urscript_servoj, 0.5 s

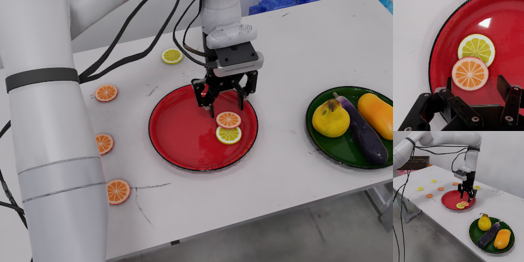R joints 37 68 155 -67 -51 -94 -114, 524 67 45, -16 -9 -98, -46 89 0, 66. Camera -2 3 707, 56 15 -81, 19 -98 -4
servoj([0.6443, 1.1803, 2.7004, -1.1641, -0.8817, -1.6434, -1.9912])
rq_move(63)

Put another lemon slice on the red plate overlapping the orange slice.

servoj([0.6324, 1.1898, 2.6174, -0.9075, -0.9824, -1.6384, -1.9451])
rq_move(64)
